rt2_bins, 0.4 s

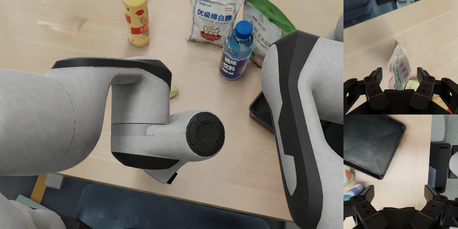R 326 -253 306, -1 2 -100, -100 1 1, 85. L 265 29 107, 21 32 -92, 32 87 38, 61. Camera -21 -70 1031, 36 8 -93, 21 -98 0

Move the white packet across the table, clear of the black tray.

0 128 128 128 128 128 128 0 118 113 171 129 129 128 0
